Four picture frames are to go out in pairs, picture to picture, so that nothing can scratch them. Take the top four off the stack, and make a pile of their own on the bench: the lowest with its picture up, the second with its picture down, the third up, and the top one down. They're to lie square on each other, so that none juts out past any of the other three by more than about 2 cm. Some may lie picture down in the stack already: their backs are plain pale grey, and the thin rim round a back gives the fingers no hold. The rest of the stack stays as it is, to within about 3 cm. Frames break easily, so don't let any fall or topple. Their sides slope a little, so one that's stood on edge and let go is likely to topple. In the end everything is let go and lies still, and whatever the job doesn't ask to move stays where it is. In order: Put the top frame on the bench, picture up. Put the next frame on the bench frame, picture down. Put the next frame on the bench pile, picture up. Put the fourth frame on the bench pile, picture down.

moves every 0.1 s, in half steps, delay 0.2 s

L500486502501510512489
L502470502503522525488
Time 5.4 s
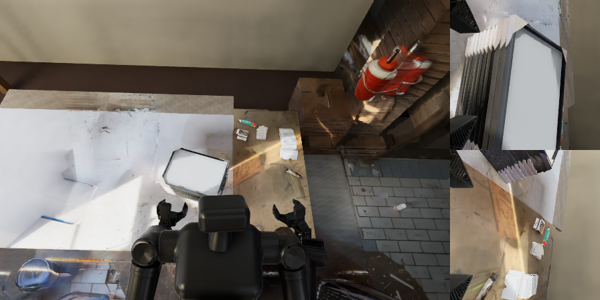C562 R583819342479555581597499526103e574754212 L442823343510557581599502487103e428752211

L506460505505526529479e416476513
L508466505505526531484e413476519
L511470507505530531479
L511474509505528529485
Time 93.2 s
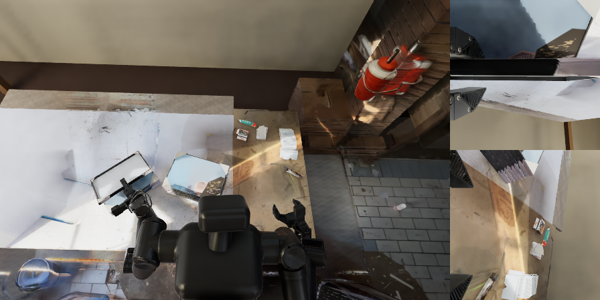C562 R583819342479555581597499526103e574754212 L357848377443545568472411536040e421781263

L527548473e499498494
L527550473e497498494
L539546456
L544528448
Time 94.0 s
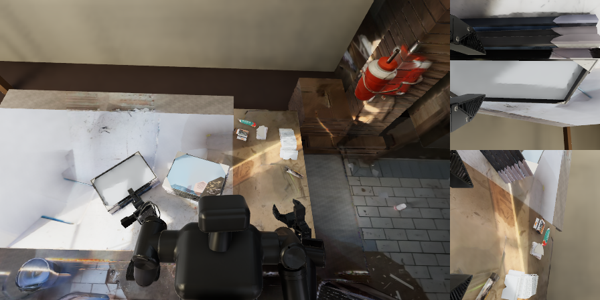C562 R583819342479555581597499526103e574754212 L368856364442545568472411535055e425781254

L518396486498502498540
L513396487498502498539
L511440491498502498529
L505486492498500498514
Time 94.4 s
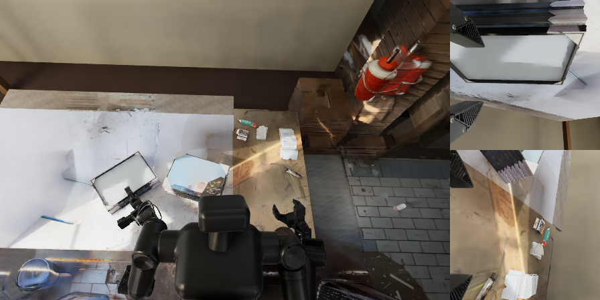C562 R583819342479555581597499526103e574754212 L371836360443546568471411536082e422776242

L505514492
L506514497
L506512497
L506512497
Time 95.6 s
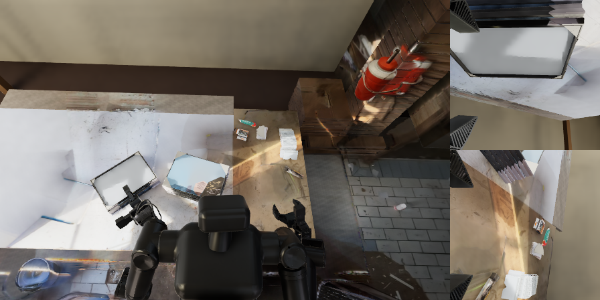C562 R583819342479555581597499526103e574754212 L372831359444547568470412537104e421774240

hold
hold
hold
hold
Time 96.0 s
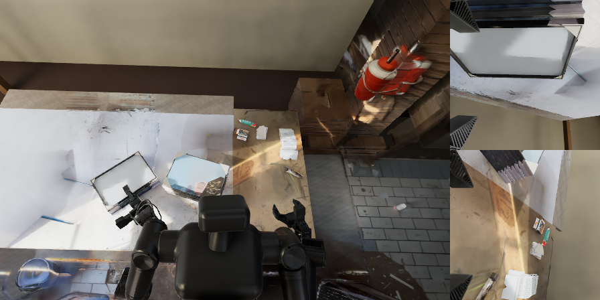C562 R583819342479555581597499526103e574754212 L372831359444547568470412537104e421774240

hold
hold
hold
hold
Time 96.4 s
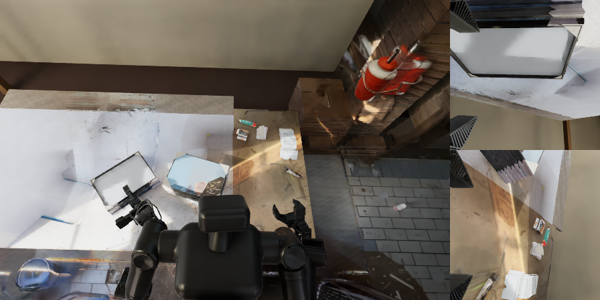C562 R583819342479555581597499526103e574754212 L372831359444547568470412537104e421774240

done
